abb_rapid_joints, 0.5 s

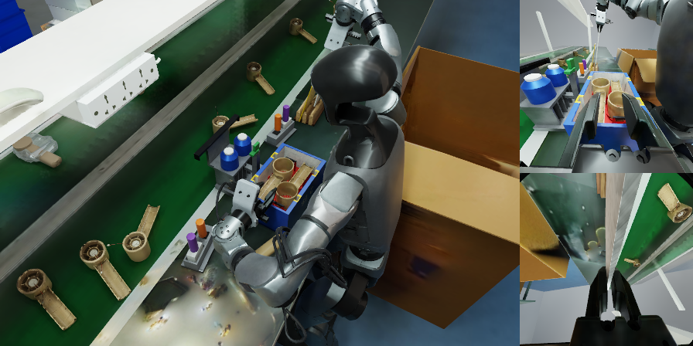R joints 101 -118 -149 55 -33 -47 89, 217 -478 254, 15 -48 -86, 99 5 14, 4. L joints -28 86 -51 -14 -69 -32 -62, 175 76 142, -6 -100 -5, -100 6 1, 31. Camera -78 568 801, 33 -59 -74, -87 -48 0
T_ROB_R: MoveAbsJ [101.4,-117.7,-148.6,55.4,-32.7,-46.7,89.1], vmax, fine, tool0;
T_ROB_R: g_MoveTo 3.9;
T_ROB_L: MoveAbsJ [-28.5,86.2,-51.3,-13.9,-69.4,-32.1,-62.1], vmax, fine, tool0;
T_ROB_L: g_MoveTo 30.6;

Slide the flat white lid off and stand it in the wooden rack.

T_ROB_R: MoveAbsJ [111.0,-116.9,-148.9,51.7,-27.1,-42.4,84.2], vmax, fine, tool0;
T_ROB_R: g_MoveTo 0.0;
T_ROB_L: MoveAbsJ [-38.7,88.4,-50.0,-6.5,-68.9,-19.9,-66.8], vmax, fine, tool0;
T_ROB_L: g_MoveTo 43.3;
